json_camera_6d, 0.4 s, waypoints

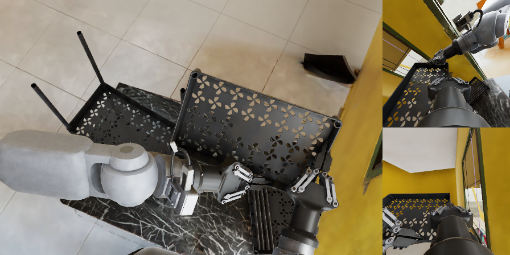R 259 33 706, 35 -92 19, 94 34 -9, 4. L 158 111 748, 89 12 44, -29 90 34, 4. Camera 1246, 0 -36 -93
{"right": {"position": [0.259, 0.033, 0.706], "rotation": [-0.018, -0.212, -0.977, 0.938, 0.335, -0.090], "gripper": 0.004}, "left": {"position": [0.158, 0.111, 0.748], "rotation": [0.355, 0.429, -0.831, -0.288, 0.896, 0.339], "gripper": 0.004}}

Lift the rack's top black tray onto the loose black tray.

{"right": {"position": [0.313, 0.134, 0.816], "rotation": [-0.011, -0.357, -0.934, 0.932, 0.334, -0.138], "gripper": 0.000}, "left": {"position": [0.208, 0.213, 0.845], "rotation": [0.360, 0.312, -0.879, -0.306, 0.930, 0.205], "gripper": 0.000}}
